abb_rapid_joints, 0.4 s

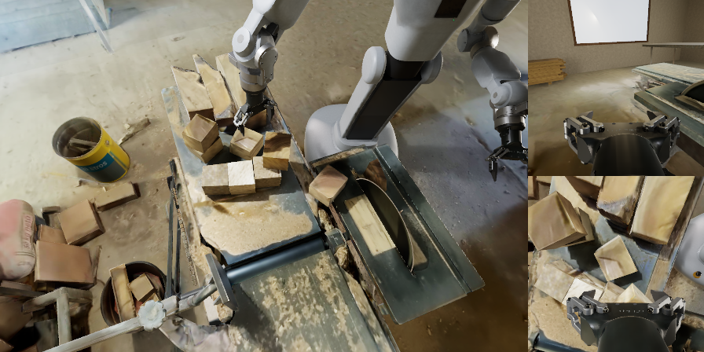R joints -104 -64 -7 91 -79 -1 43, 370 -573 165, 6 1 -100, -59 80 -3, 102. L joints 86 -77 -34 -117 -10 26 4, 539 227 113, 95 -12 -27, -13 -99 -3, 102. Camera 923 -545 918, -45 0 -89, 0 100 0
T_ROB_R: MoveAbsJ [-103.7,-64.3,-7.1,91.2,-78.6,-0.7,42.9], vmax, fine, tool0;
T_ROB_R: g_MoveTo 101.8;
T_ROB_L: MoveAbsJ [85.6,-77.4,-33.9,-117.2,-10.5,26.4,3.5], vmax, fine, tool0;
T_ROB_L: g_MoveTo 101.8;

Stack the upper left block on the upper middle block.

T_ROB_R: MoveAbsJ [-99.9,-67.6,-5.8,95.3,-64.4,11.4,39.8], vmax, fine, tool0;
